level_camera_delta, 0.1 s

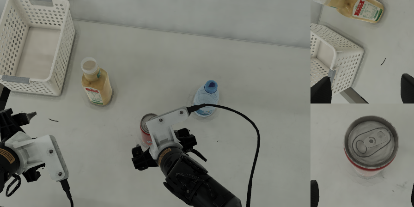R 5 774 194, -21 84 50, 93 2 36, 83. L -246 667 193, 11 76 64, 26 60 -76, 62. Camera 931, 0 93 36, 100 0 0

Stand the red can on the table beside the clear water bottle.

R504475502505501499499 L503488498501501499499
